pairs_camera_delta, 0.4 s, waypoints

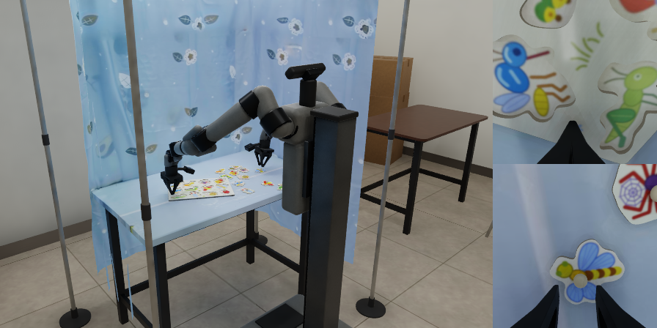R 79 0 2271, -14 96 25, -51 -29 81, 27. L -338 130 1983, -1 94 35, 57 30 -76, 0. Camera 820, 0 -94 -34

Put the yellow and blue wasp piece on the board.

R: position x=-1 y=+21 z=+8 rotation rx=+0.4 ry=+0.4 rz=+0.2 grip=+2 | L: position x=+3 y=+6 z=+0 rotation rx=-0.3 ry=-0.1 rz=-0.3
